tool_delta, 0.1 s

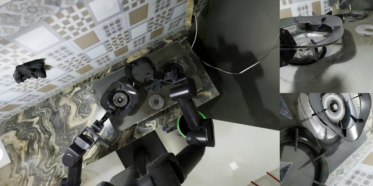R 36 902 162, -64 77 2, 3 0 100, 79. L -197 921 -28, 48 52 70, -30 85 -43, 7. Camera 1146, -1 100 10, 100 1 0

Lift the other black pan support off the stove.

R500500500500500500501 L497500498502500500493
